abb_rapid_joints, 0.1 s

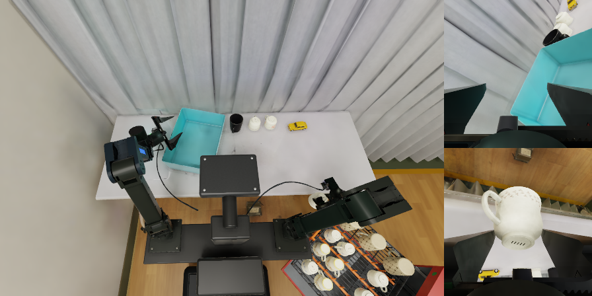R joints -72 105 40 -34 -28 -91, 145 -425 74, 42 25 -87, -32 94 11, 63. L joints 17 117 48 48 63 -110, 449 231 205, 69 -71 -16, -53 -34 -78, 84. Camera -84 23 993, 47 0 -88, 0 -100 0
T_ROB_R: MoveAbsJ [-72.2,104.7,39.8,-33.7,-27.8,-91.0], vmax, fine, tool0;
T_ROB_R: g_MoveTo 63.5;
T_ROB_L: MoveAbsJ [17.0,117.5,48.4,47.7,63.0,-109.8], vmax, fine, tool0;
T_ROB_L: g_MoveTo 84.2;

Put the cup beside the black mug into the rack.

T_ROB_R: MoveAbsJ [-80.6,105.5,39.1,-33.8,-25.2,-93.9], vmax, fine, tool0;
T_ROB_R: g_MoveTo 22.5;
T_ROB_L: g_MoveTo 84.4;
